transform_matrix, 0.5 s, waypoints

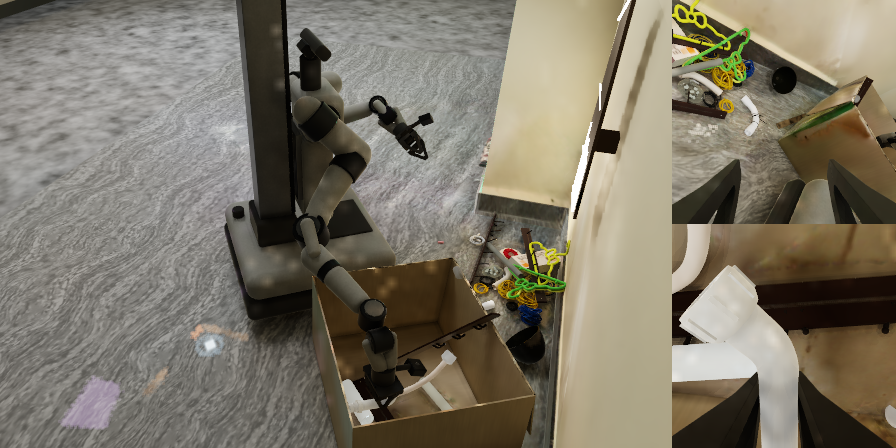R 12 -670 100, 0 0 -100, 7 -100 0, 22. L 428 57 365, 26 -91 -31, -58 -41 70, 54. Base. Camera -385 -1556 1297, 25 79 -56, 95 -30 0
right matrix: 0.998 0.070 -0.002 0.012 0.070 -0.998 0.001 -0.670 -0.002 -0.001 -1.000 0.100; gripper: 0.022
left matrix: 0.769 -0.583 0.262 0.428 0.000 -0.409 -0.913 0.057 0.639 0.702 -0.314 0.365; gripper: 0.054
base: 0.000 0.000 0.000

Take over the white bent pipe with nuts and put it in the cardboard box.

right matrix: 0.997 0.073 -0.011 0.011 0.073 -0.997 0.009 -0.667 -0.011 -0.010 -1.000 0.042; gripper: 0.000
left matrix: 0.769 -0.583 0.261 0.428 0.000 -0.408 -0.913 0.057 0.639 0.702 -0.314 0.365; gripper: 0.055
